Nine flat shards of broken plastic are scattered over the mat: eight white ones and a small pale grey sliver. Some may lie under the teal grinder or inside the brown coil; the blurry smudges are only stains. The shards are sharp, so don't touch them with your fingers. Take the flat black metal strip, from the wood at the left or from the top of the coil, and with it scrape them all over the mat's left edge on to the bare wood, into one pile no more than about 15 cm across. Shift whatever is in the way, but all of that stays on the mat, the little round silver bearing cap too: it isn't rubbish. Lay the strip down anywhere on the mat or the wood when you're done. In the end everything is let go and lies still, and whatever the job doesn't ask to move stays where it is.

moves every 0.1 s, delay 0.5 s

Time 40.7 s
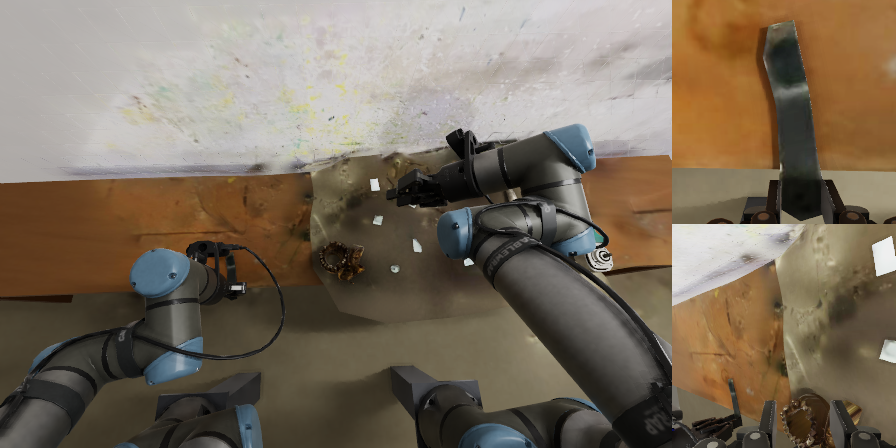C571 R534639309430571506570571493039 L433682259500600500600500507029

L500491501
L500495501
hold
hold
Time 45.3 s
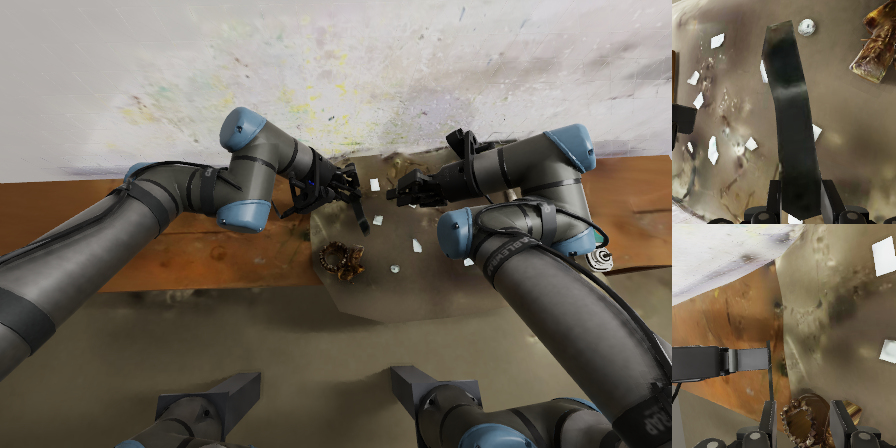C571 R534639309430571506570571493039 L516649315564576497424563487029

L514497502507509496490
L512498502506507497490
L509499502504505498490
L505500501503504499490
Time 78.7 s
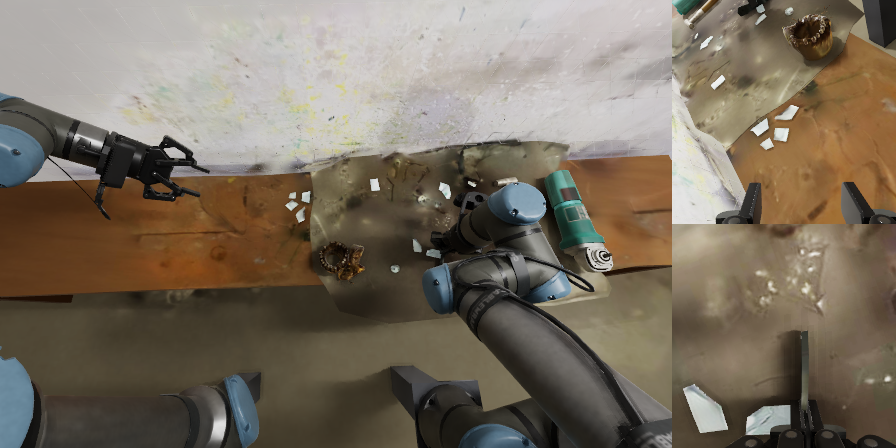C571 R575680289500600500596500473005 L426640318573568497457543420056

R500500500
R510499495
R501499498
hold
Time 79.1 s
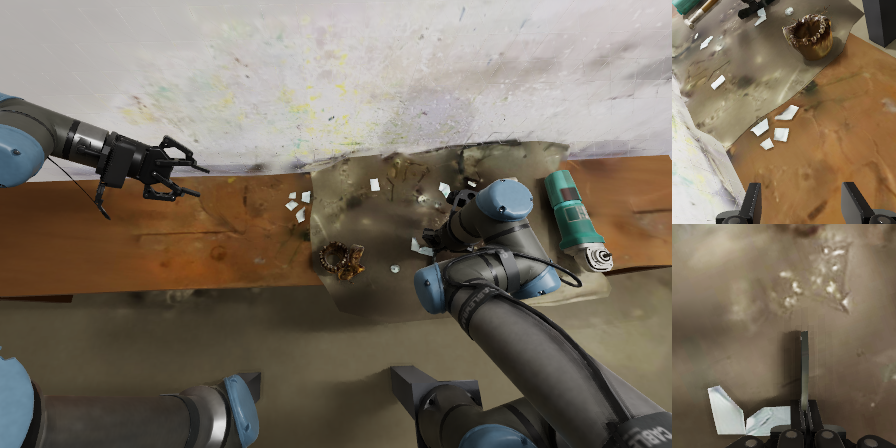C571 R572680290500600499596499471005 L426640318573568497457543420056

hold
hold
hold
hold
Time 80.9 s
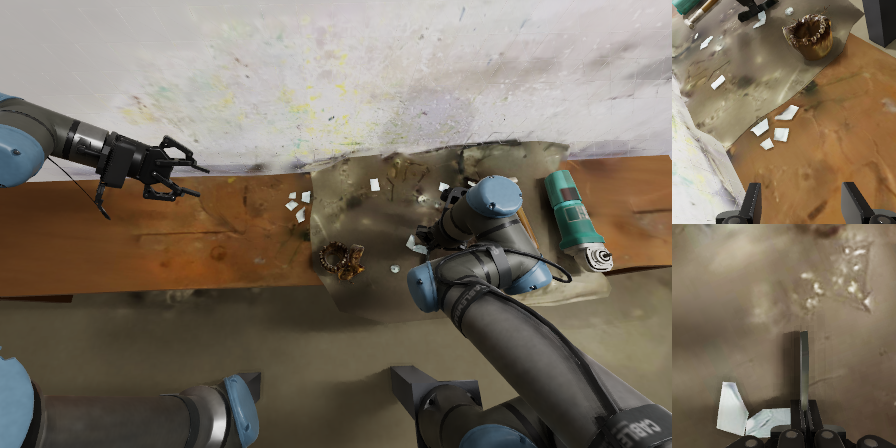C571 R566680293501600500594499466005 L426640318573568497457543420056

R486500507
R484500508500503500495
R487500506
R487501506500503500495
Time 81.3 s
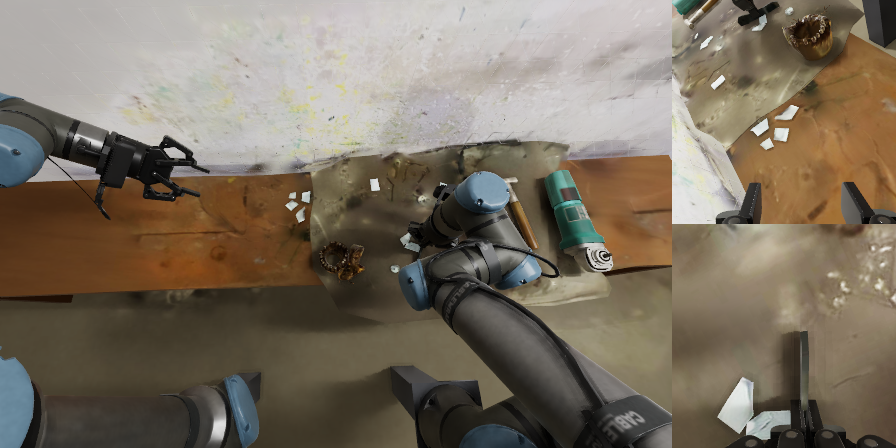C571 R562680294500600499593500462005 L426640318573568497457543420056

R486501507
R485500509500502500495
R488500507
R487500507500502500495
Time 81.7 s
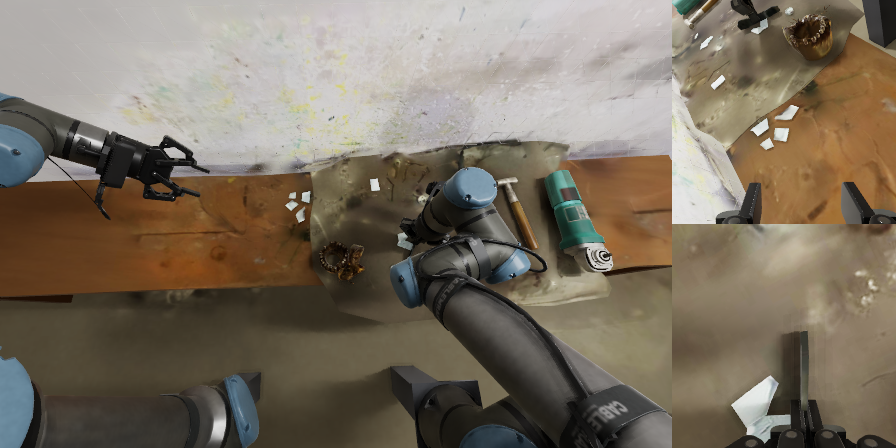C571 R557680296500600499591500460005 L426640318573568497457543420056

R486501507
R484500508
R488500507500501500495
R488500507
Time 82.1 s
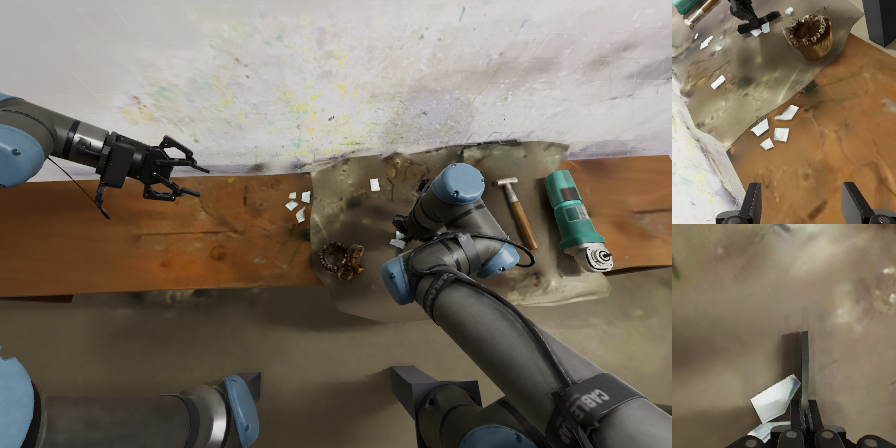C571 R552680299500600500591500458005 L426640318573568497457543420056

R487501508
R484501508
R487501507500501500495
R488500507
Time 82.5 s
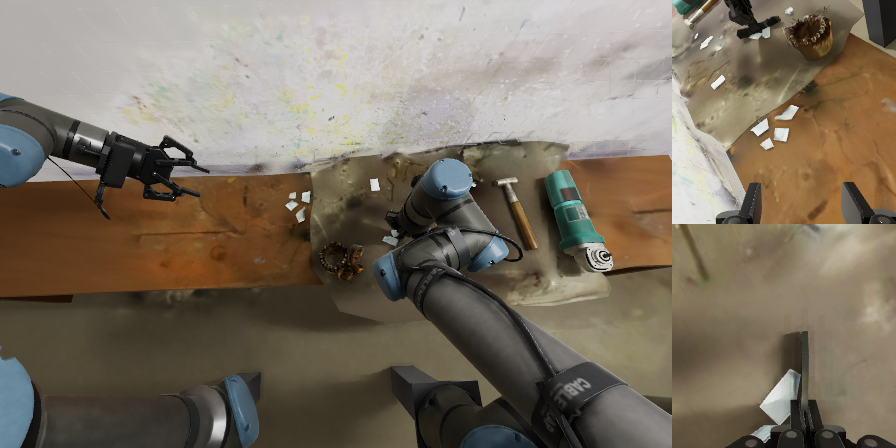C571 R547680301500600500590500456005 L426640318573568497457543420056

R487500508
R485500508
R487501507
R488501507
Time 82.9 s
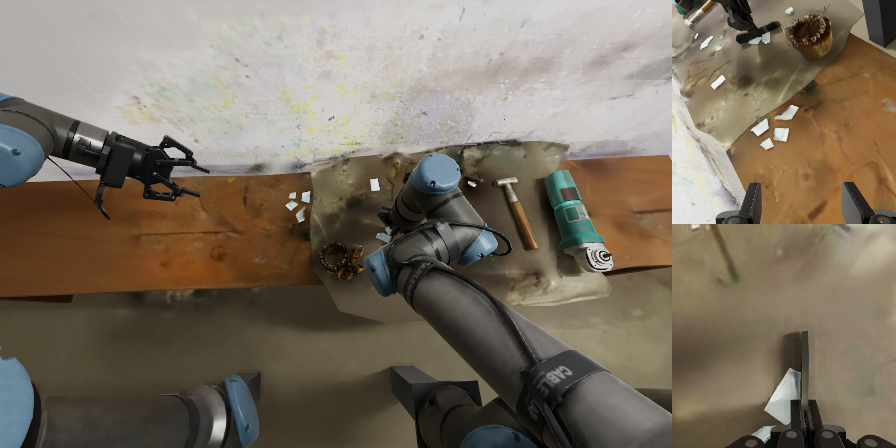C571 R542680303500600500590500456005 L426640318573568497457543420056

R487501508500499500495
R485500508
R487500507
R487500507500499500495
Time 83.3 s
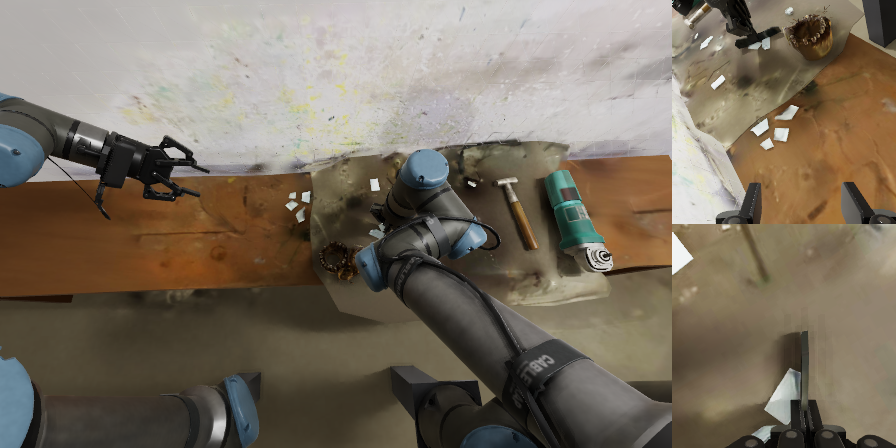C571 R538680306500600500589500455005 L426640318573568497457543420056

R487501507
R485501508500498500495
R487501506
R487500507500498500495
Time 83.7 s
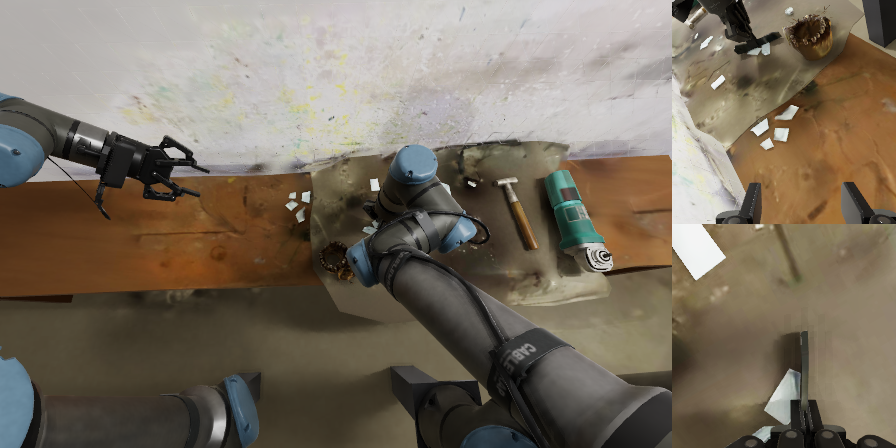C571 R533680308500600500590500456005 L426640318573568497457543420056

R486501507500498500495
R485501508
R487501506499498500495
R487500506499498500495
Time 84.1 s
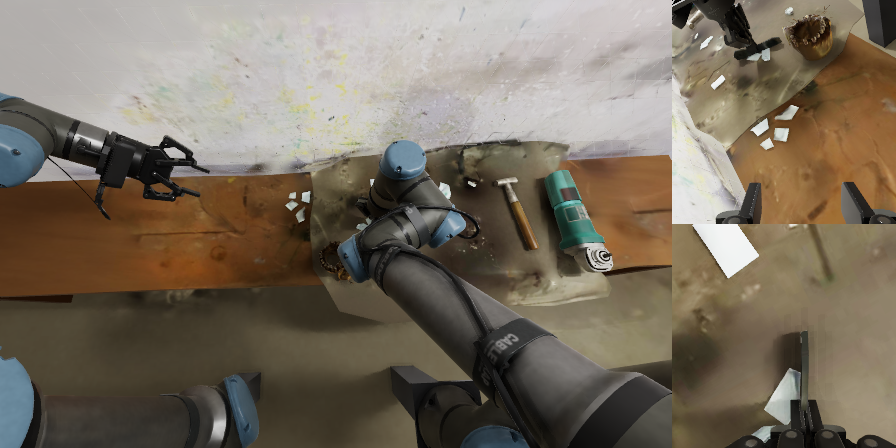C571 R529680310500600500590500457005 L426640318573568497457543420056

R486500507500497500495
R484501507500497500495
R487501506
R487501506500497500495
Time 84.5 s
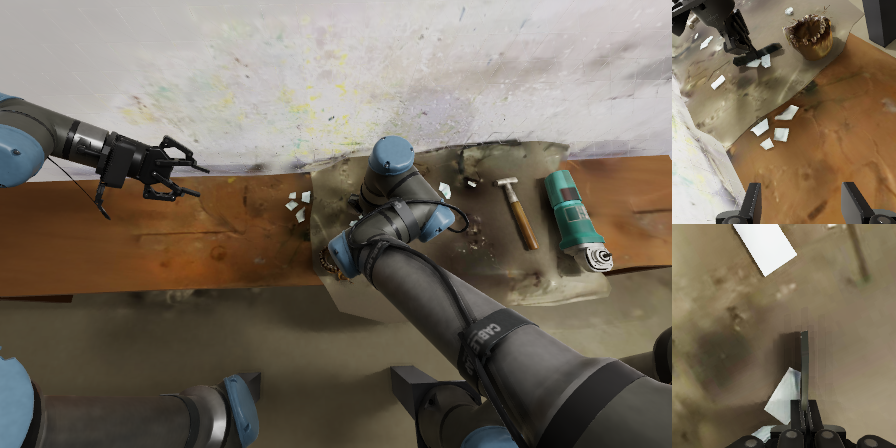C571 R524680313500600500591500459005 L426640318573568497457543420056

R486501506
R484501507500496500495
R487500506
R487501505500497500495
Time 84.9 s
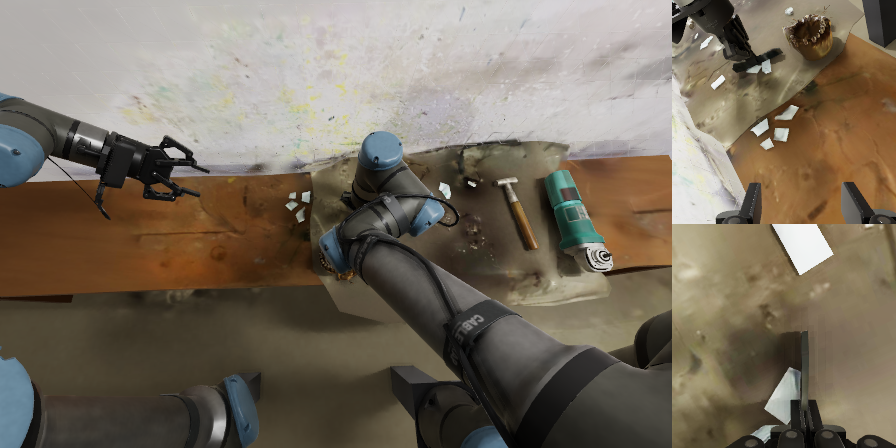C571 R519680315501600500593499462005 L426640318573568497457543420056

R486501505500497501495
R483501506500496500495
R486500505500497500495
R486501505500497500495
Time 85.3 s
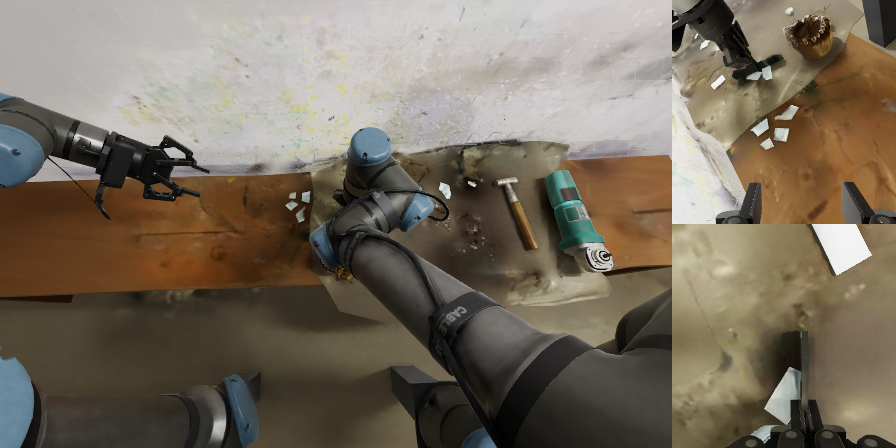C571 R514680317501600500594499466005 L426640318573568497457543420056

R486501505500497500495
R483501506500496500495
R486501504
R487501505500497500495
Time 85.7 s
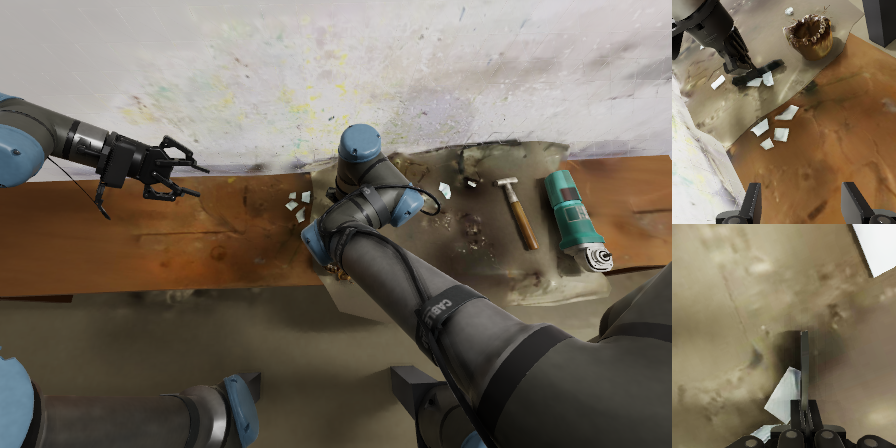C571 R509680318500600500595500469005 L426640318573568497457543420056

R486501505499497500495
R483501505499496500495
R486501504500497500495
R486501503500497500495
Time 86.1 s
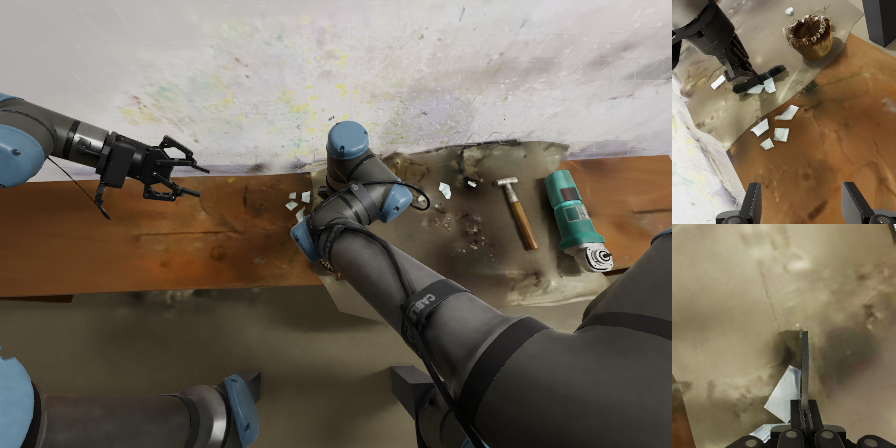C571 R504680320500600500596500473005 L426640318573568497457543420056

R486501504500497500495
R483501504500496500495
R486501504500496500495
R486501503500496500495
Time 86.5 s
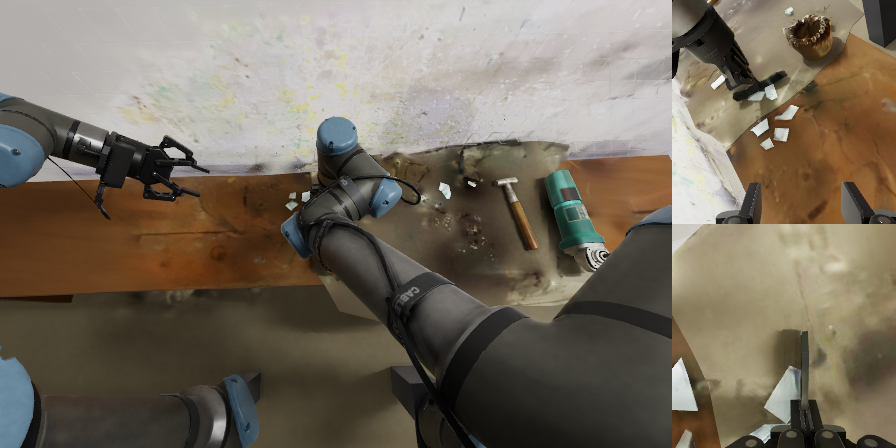C571 R499680321500600499597500476005 L426640318573568497457543420056

R485501504500497500495
R483501503500497500495
R486501503500497500495
R486501503500497500495
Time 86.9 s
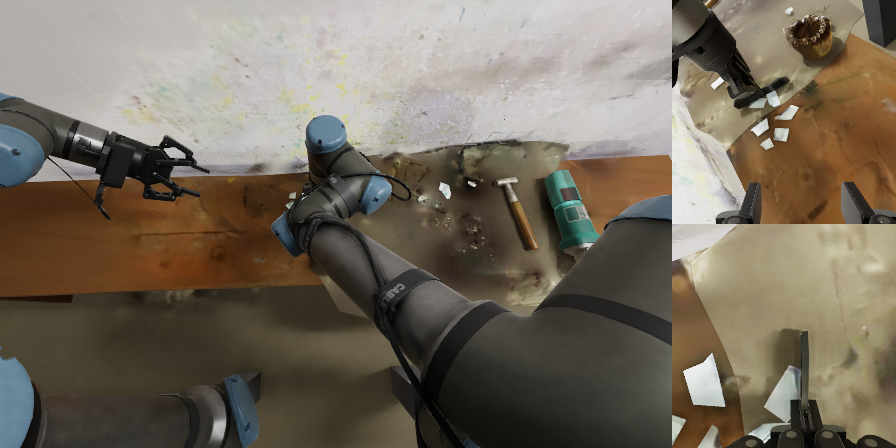C571 R494680322500600500598500480005 L426640318573568497457543420056

R485501503500497500495
R483501503500496500495
R486501502500497500495
R489502502
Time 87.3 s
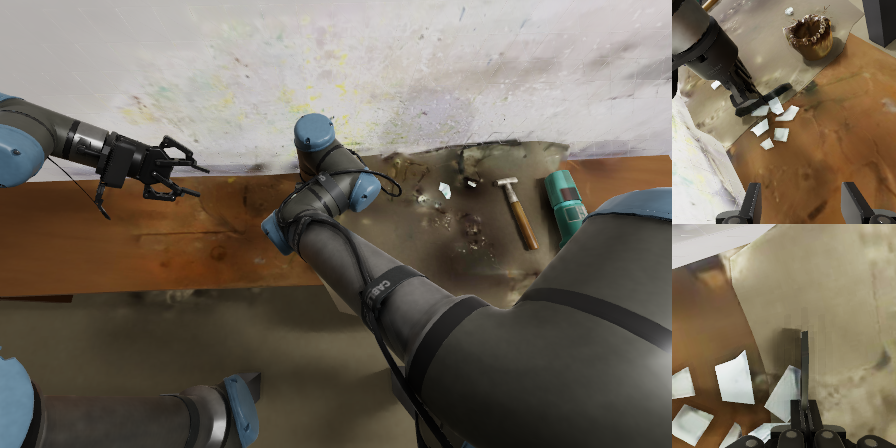C571 R489680323500600500599500484005 L426640318573568497457543420056

R491502501500499500495
R488502502
R485502502499498500495
R486502502
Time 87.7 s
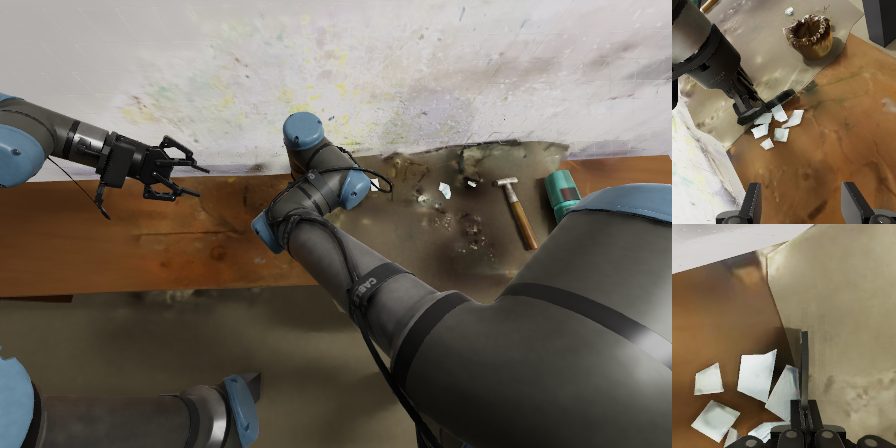C571 R484680324500600500599500488005 L426640318573568497457543420056

R487502501
R487502501
R486502501
R490502501
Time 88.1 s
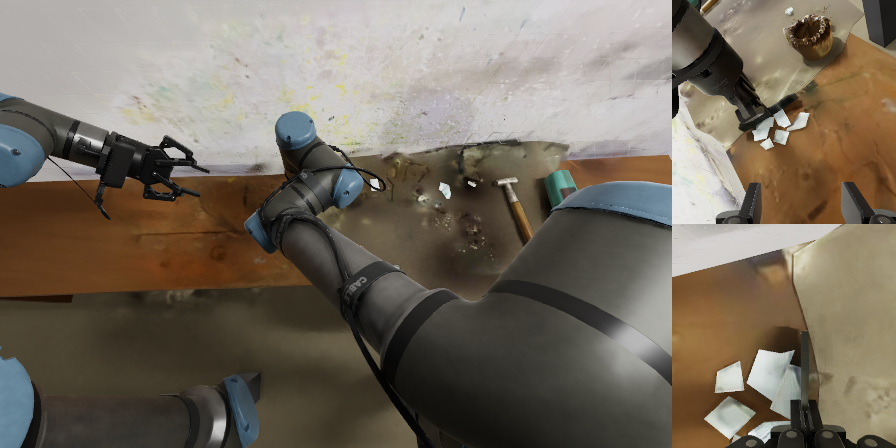C571 R480680325500600500599500489005 L426640318573568497457543420056

R493502500
R497501500
R498500499
R501497499
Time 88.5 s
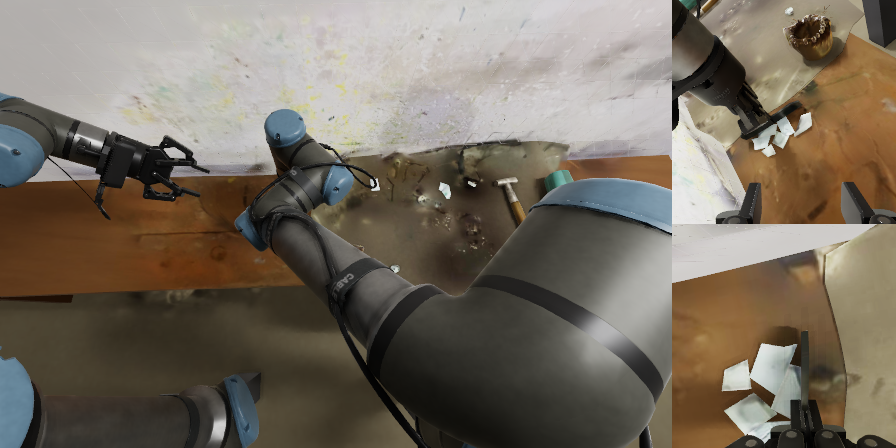C571 R475681325500600500599500490005 L426640318573568497457543420056

R502494499
R503489500
R504487500
R505486500
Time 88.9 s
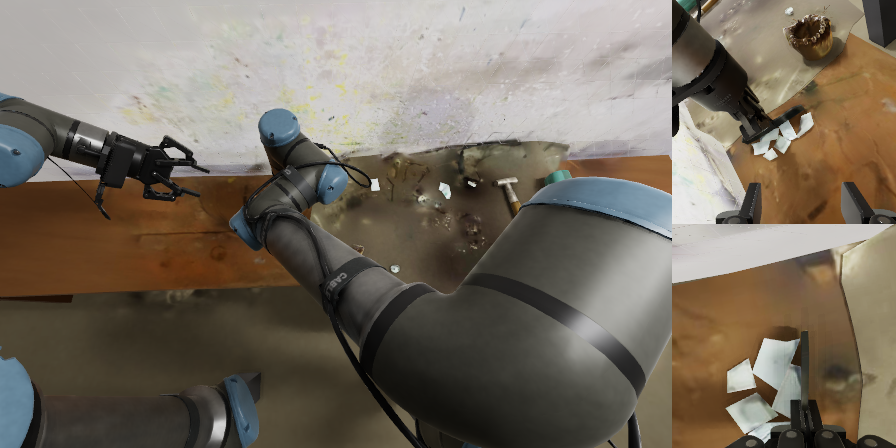C571 R474681325500600500599500490005 L426640318573568497457543420056

R504485501
R504485501
R504485501
R502490501
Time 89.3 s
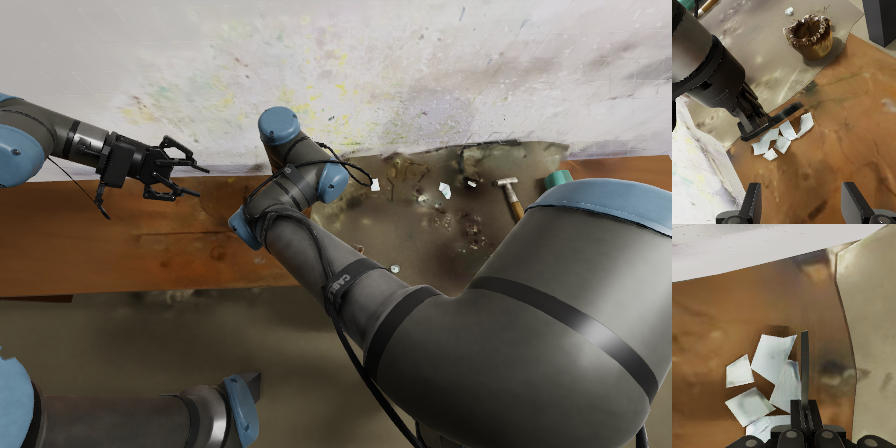C571 R475678325501600499600499490005 L426640318573568497457543420056

R501495501
hold
hold
R515499506501499500495
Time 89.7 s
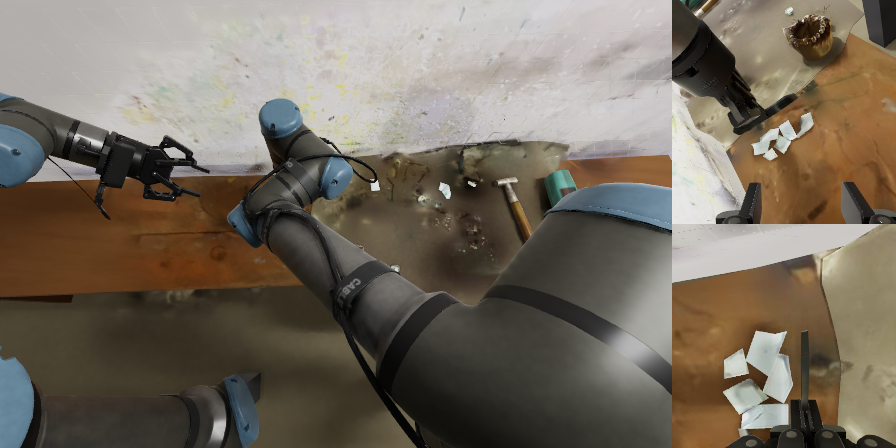C571 R476673325501600499600499490005 L426640318573568497457543420056

R555501518501498500495
R606504528500497500495
R645506527500497500495
R601504515
R599503505500498500495
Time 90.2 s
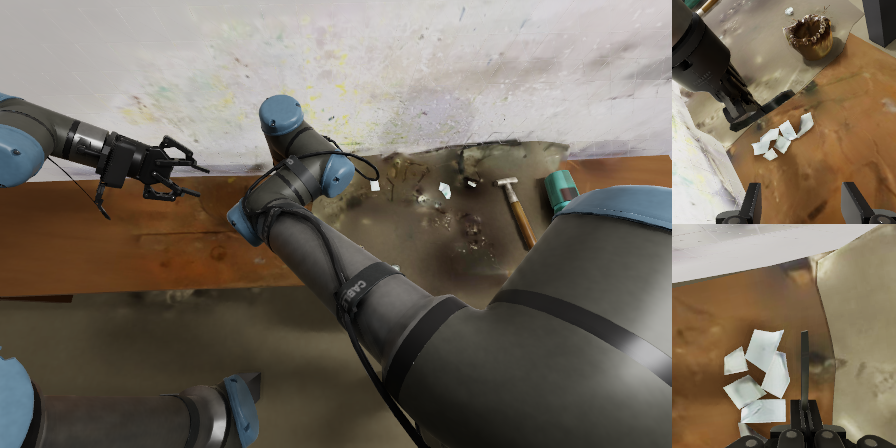C571 R477672325500600499600500490005 L426640318573568497457543420056

R592504498500497500495
R597504495
R544502496
R511500500
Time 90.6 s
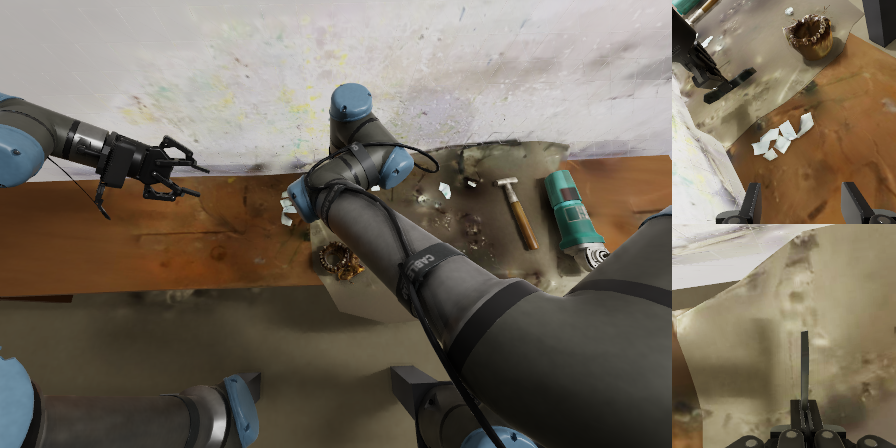C571 R519674334501600500600499494005 L426640318573568497457543420056

hold
hold
hold
R509500503
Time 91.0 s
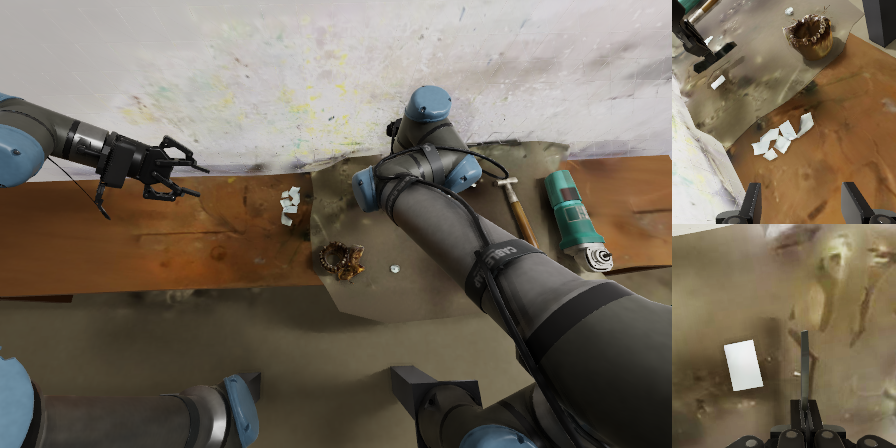C571 R545675334501600500600499496005 L426640318573568497457543420056

R532501511
R565503520500498500495
R596505524500497500495
R616506521500496500495
R624506513500497500495
R619506504500497500495
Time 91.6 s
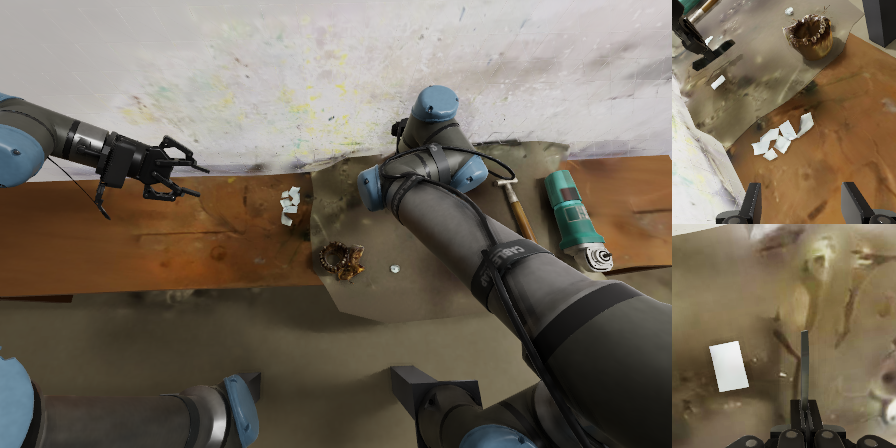C571 R548674336500600500600500497005 L426640318573568497457543420056

R600505497
R566504495
R530503497
R507502499
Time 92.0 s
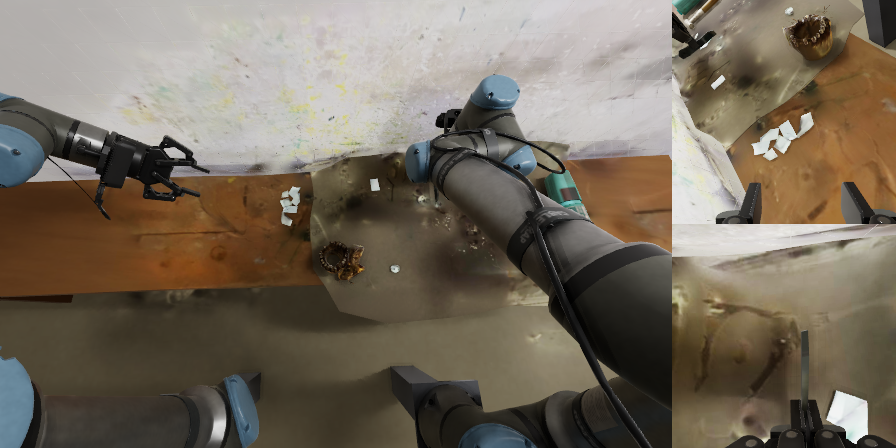C571 R586676344500600500600500501005 L426640318573568497457543420056

hold
hold
hold
hold
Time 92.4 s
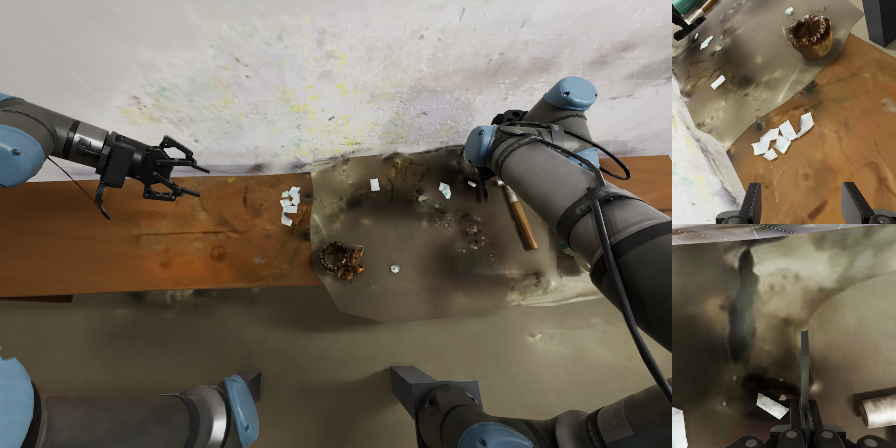C571 R614677344500600500600500502005 L426640318573568497457543420056

hold
R500503500
R500509499
R500511499
R500508499
R500503499
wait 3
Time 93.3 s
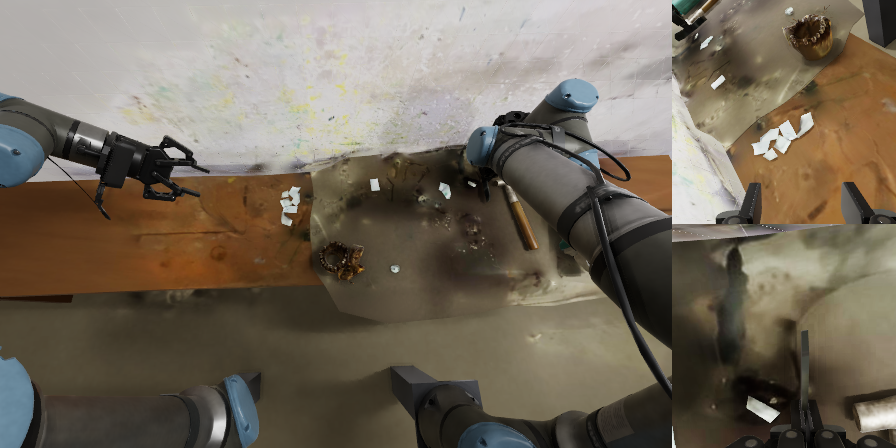C571 R614680344500600500600500502005 L426640318573568497457543420056

R500500499500499500514
hold
hold
R500499500500500500492
R500499501500500500489
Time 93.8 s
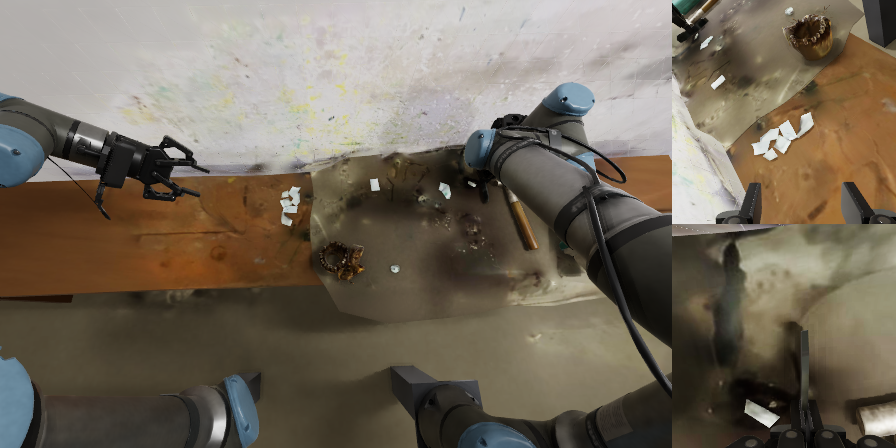C571 R614680344500600500600500502005 L426640318573568497457543420056

R500499501500500500489
R500500501500500500492
R500501500500500500493
R500501500500500500493
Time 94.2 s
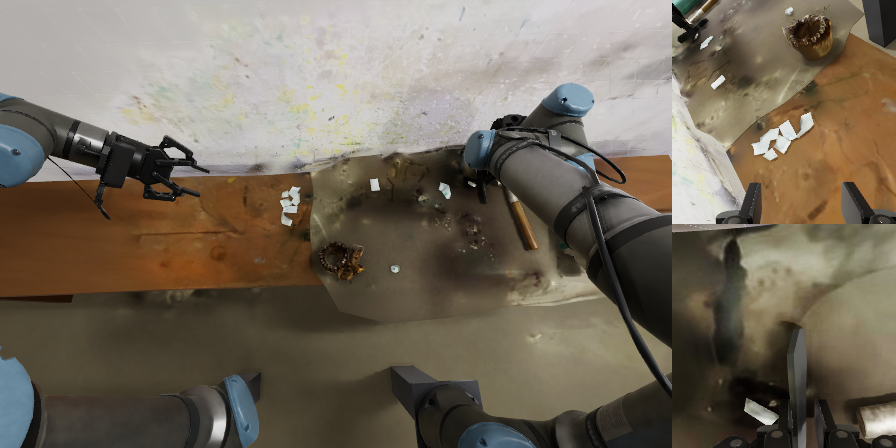C571 R614681344500600500600500503018 L426640318573568497457543420056

R500501500500500500495
R500501500500500500495
R500501500500500500495
R499500500
